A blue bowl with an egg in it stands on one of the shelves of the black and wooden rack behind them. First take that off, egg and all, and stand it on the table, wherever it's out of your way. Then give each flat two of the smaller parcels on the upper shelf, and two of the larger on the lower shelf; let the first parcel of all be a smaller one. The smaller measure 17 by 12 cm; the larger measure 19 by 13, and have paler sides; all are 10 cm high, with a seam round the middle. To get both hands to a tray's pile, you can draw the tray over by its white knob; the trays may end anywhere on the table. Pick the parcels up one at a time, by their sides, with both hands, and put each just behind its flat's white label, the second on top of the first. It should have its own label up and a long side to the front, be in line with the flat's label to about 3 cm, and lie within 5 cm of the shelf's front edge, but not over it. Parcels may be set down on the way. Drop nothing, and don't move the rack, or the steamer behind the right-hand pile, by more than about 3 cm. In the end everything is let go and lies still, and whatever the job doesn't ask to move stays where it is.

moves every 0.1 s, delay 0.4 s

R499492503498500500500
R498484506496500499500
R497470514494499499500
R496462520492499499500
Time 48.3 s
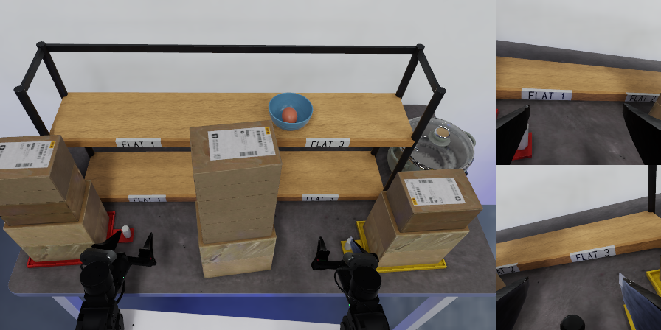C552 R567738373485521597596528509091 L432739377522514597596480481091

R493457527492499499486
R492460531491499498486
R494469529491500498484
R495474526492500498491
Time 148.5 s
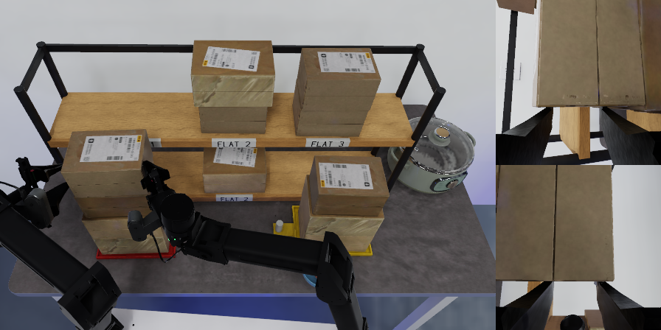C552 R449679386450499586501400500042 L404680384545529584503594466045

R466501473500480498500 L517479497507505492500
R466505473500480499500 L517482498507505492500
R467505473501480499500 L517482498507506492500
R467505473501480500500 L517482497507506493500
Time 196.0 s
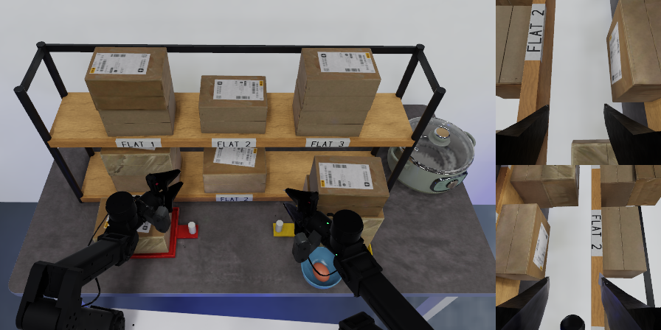C552 R532705385436510577498401511050 L463714406564501577500600498053

R528501485501503500500 L532492490
R528501487501504500500 L532493490501501499500
R528502489501505500500 L532494489501501500500
R528502490501505500500 L531493489502501499500
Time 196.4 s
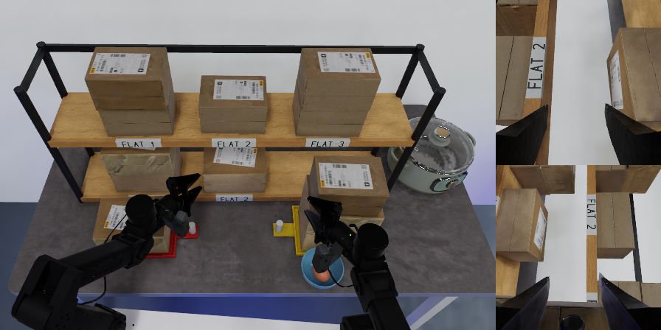C552 R545704379441507580499400508050 L477713403567502574500600498056

R528502492500506501500 L531493489502501499500
R527501494499506501500 L531491489
R528500495499506500500 L531489488502500499500
R529500495499506500500 L531490488501500499500
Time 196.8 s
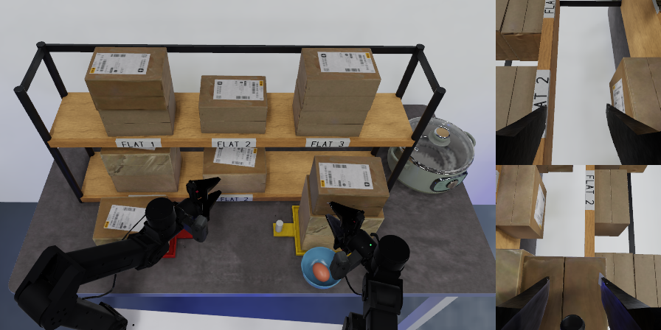C552 R558705376449505586499400505050 L490712398570502571500600498058

R528500496500505500500 L531492487501500499500
R528500497500505499500 L531493487
R528500498500504499500 L530492487501500499500
R528500499499504499500 L530492487
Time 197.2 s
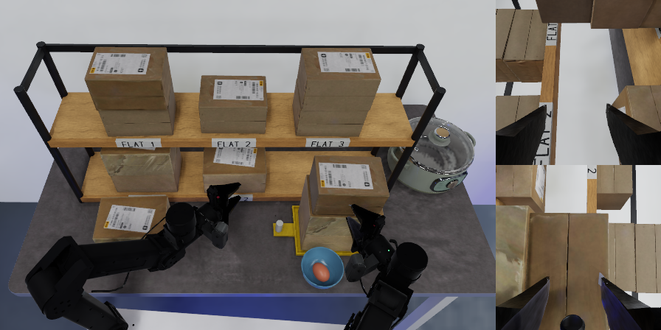C552 R571705375459506591500400506050 L503710394572501569499600499058

R526499501 L530492486501500498500
R526499503500501500500 L530493485
R522499508500499499500 L530492485
R518498511500498499500 L528491486
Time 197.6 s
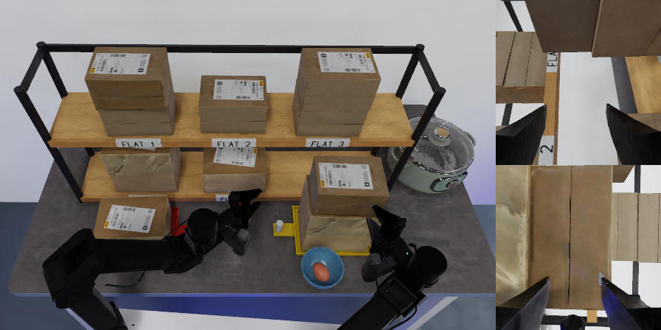C552 R584706375468506595501400507050 L516710389573502568498600498058

R510498508 L517494491
R504499509500496500500 L514495493501499499500
R502498511500495500500 L514495494
R502499511500495500500 L515494492
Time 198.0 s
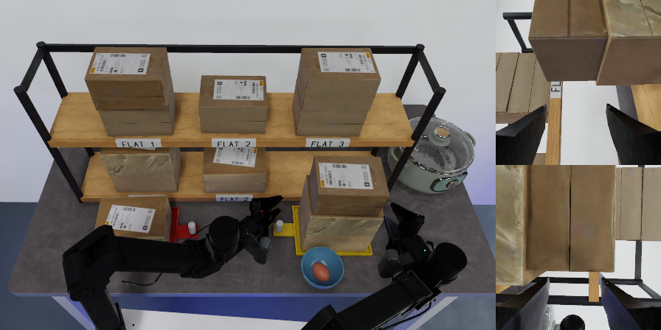C552 R595706378471507595501400508050 L529708383574502567499600499058

R501499508500496499500 L512494494
R500499505 L507495496
R499499504 L505496497
R499499505499497501500 L505496497
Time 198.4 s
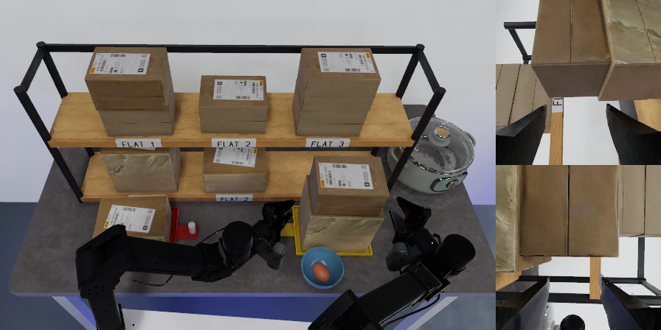C552 R599706382468508594501400508050 L536708380574502567498600499058

R499498506 L506496497500500498500
R499499505500497500500 L507496497
R499500505 L507495496
R498499504 L505495496
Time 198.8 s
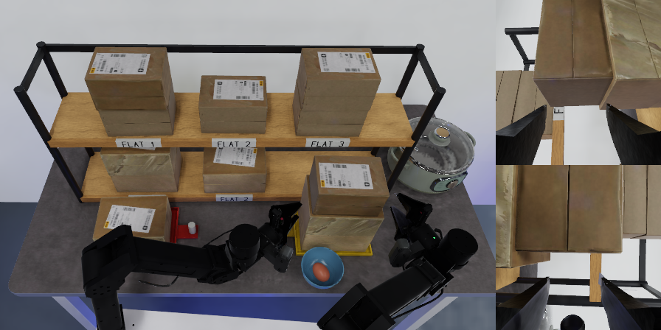C552 R600706384465508593500400509050 L539707378574501567498600500058

R498498502 L502496499
R498498500 L500497501
R498499500 L500497500
R498499500 L500496500
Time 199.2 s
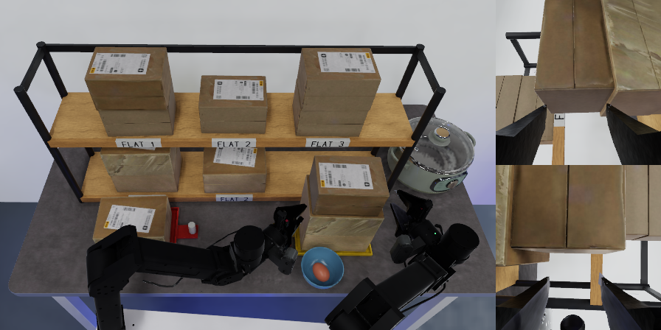C552 R600706387463508592500400509050 L542707376575501567499600500058

R498499499 L499496500
L500496500
L500497500
L500498500
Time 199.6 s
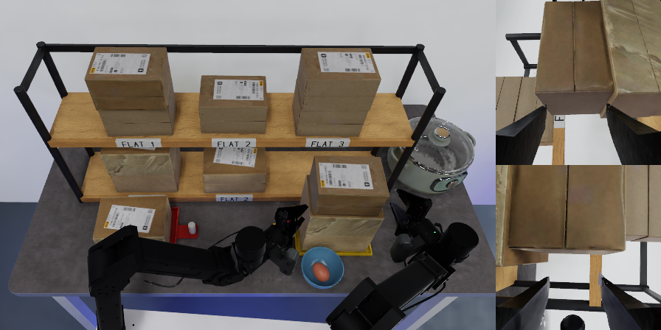C552 R600706387462508592499400508050 L542707376574501567498600500058

hold
hold
hold
hold
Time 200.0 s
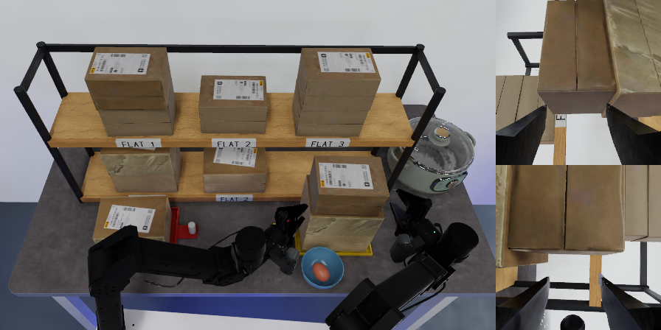C552 R600706387462508592500400509050 L542706376574501567500600500058

R498500501500499501500 L502500507
R496499501 L505500513
R493499501 L508500521
R492500501 L510501525
R494501502 L511502524
R495501502 L510502521
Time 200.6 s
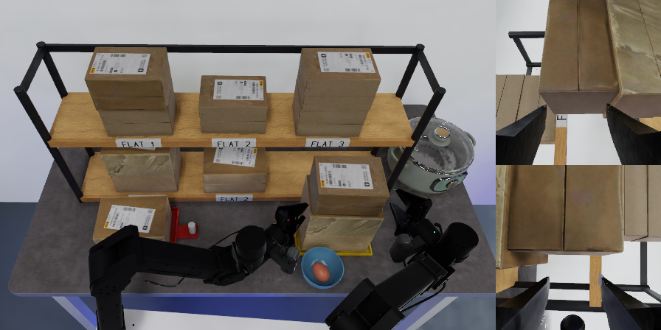C552 R599706387462508592500400509050 L543706378574500568501600500058

R488500500500497500500 L514503507500503501500
R481500497500494501500 L518503496501506501500
R476500493500489501500 L520504485501510501500
R472499489500484502500 L520504479501514502500
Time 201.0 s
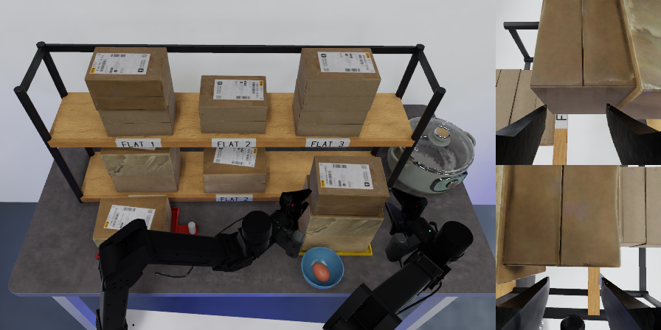C552 R596705387461508592500400508050 L545705387573499568501600500058

R466499486501479502500 L522504473501517502500
R467499487501479502500 L521504473500517502500
R467495487501479502500 L520498474501516501500
R467491487502479501500 L520492474501516499500
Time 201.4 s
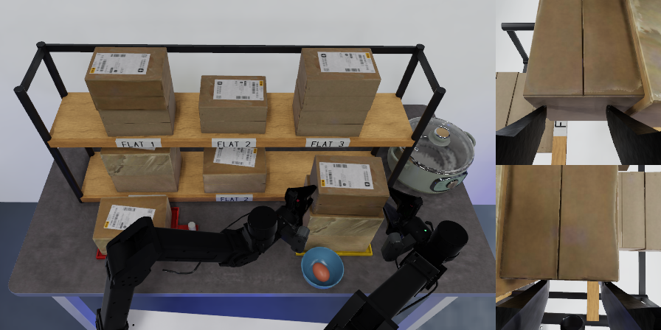C552 R593705387461508592500400508050 L549705389573499568501600500058

R467484487502480501500 L520486474501516499500
R467478486502480501500 L520480473501516499500
R468483486502480501500 L520484473502516499500
R468492487502480501500 L520493473501516500500
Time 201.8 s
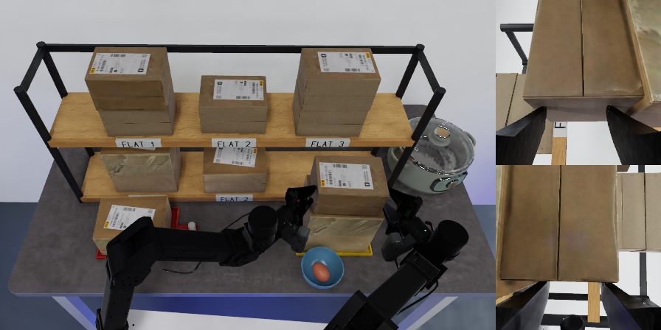C552 R593705387460508591501400509050 L549705389574500568501600500058

R468497487502479501500 L521497472501516500500
R468496487502479501500 L521497472501516500500
R468495487502480501500 L520497472502516499500
R468495487502480501500 L520497472502516499500
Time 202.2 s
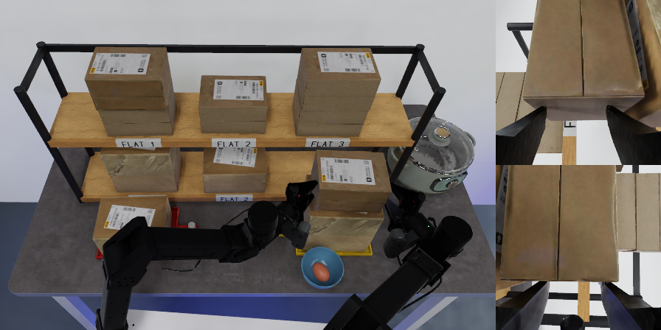C552 R593700387460508591500400509050 L549701390574499568501600500058

R468495487503480501500 L520496472502516499500
R468495487502480501500 L520497472502516499500
R468495487502480500500 L520497472502516499500
R467496487502480500500 L520497472502516499500
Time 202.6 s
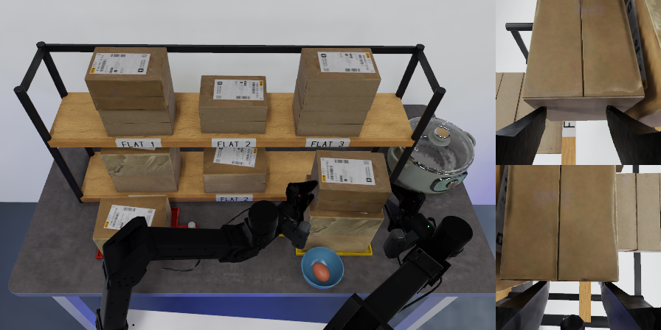C552 R593700387460508591501400509050 L549701390574500568501600500058

R468496487502480501500 L520497472502516499500
R468496487502480501500 L520496472502516499500
R462489490502479501500 L514490474502516499500
R455482492502478501500 L508485477502515499500
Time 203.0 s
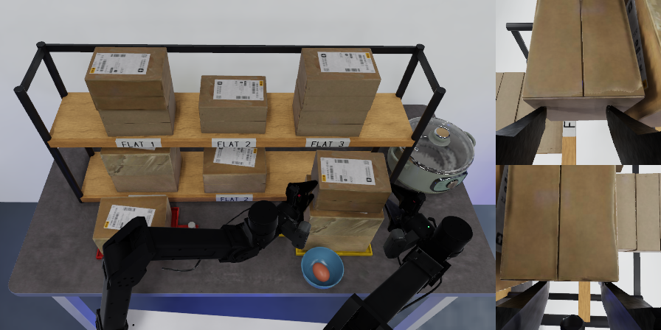C552 R593700387460508591501400509050 L549701390574500568501600500058

R448475494502478501500 L501478479502514500500
R445473494502478501500 L499476480501514500500
R443472494502477501500 L497476479501513500500
R443472493501477501500 L497476479501513500500
R443472492501477501500 L498477479501514500500
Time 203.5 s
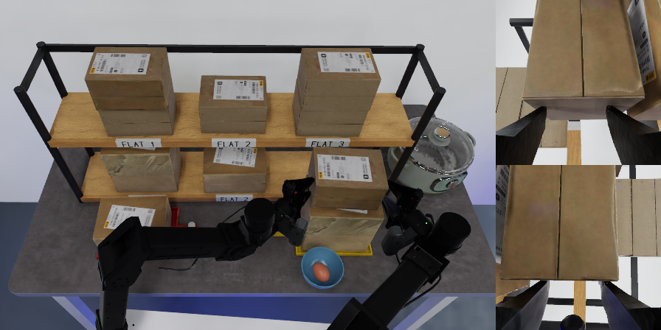C552 R590697388458508590500400509050 L545698391573499569501600500058

R443472491501477501500 L498477480501514500500
R443473490502478501500 L498479479501514501500
R443473489502478501500 L498479478501514501500
R443472488502478501500 L498479478501514501500
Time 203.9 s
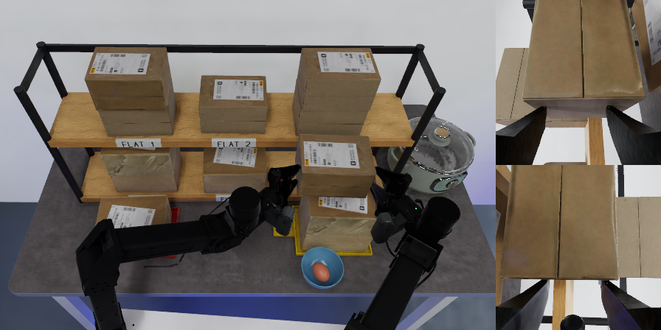C552 R580687391454507589500400508050 L536688393569499572501600500058

R444471488502478501500 L498478479501514500500
R444472487502478501500 L499478480501514500500
R444473486502478501500 L499478480501514500500
R444473485501479501500 L499479480501514501500
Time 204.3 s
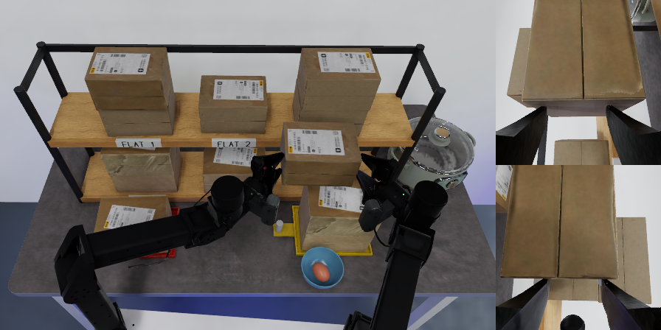C552 R570679394450507586500400508050 L525679395566499575501600500058

R444473485501479501500 L499480480501514501500
R444475485501479502500 L499481480501514501500
R444476486501479502500 L500482481501514501500
R444476487501480502500 L500482483501514501500
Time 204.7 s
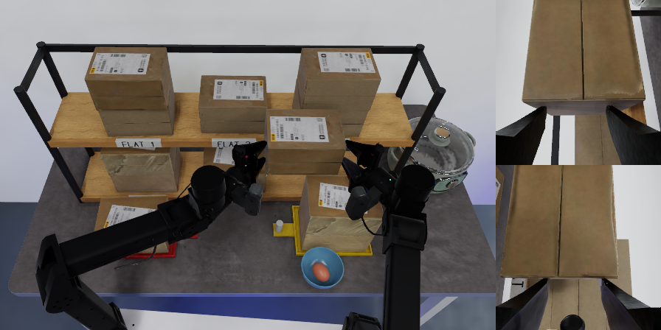C552 R559669395446506584500400508050 L514670396563499578501600501058

R444475488501480502500 L500482484501514501500
R445477492501481502500 L502483489501515501500
R446479496501482502500 L505484492500515501500
R450482503501484501500 L510488498500516501500
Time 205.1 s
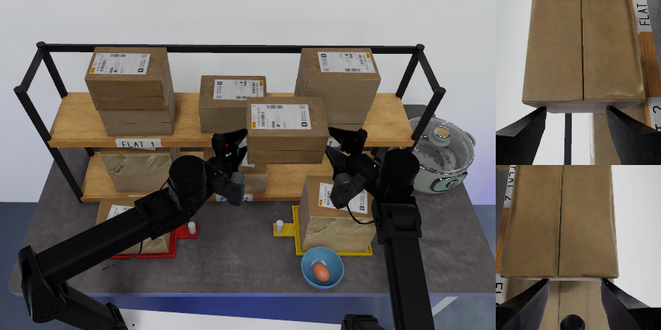C552 R548661397443506582500400508050 L503662397558499581501600501058

R452484508502485501500 L514489501500517501500
R455488513502487501500 L517493507501517501500
R456491515502487501500 L520497509501518501500
R456493517502488501500 L523498510501519500500
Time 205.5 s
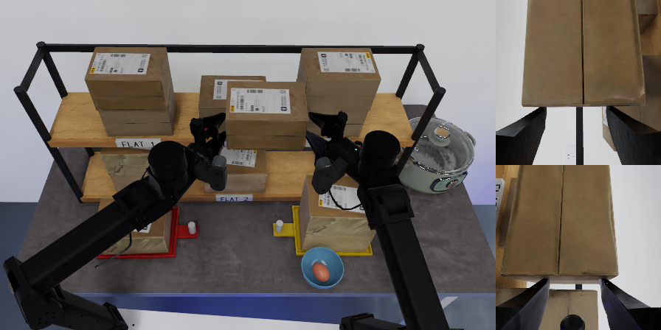C552 R537653401440506580500400508050 L492654401551499586501600501058

R456494517502488501500 L524499510501519500500
R455496517502488501500 L524500511501518500500
R454497516502488501500 L524501511501519500500
R453499515503488502500 L525502512501519500500
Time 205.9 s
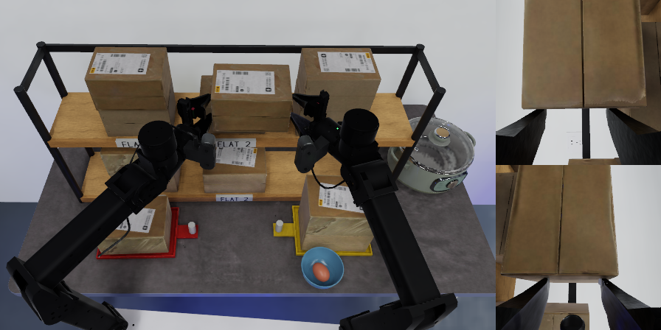C552 R529650412442507581500400509050 L484651412546499589500600501058

R452501515503488502500 L526502512502519500500
R453500511503487502500 L528502508502519500500
R454500507503486501500 L529502503502520499500
R458503496503485501500 L534505492503521499500
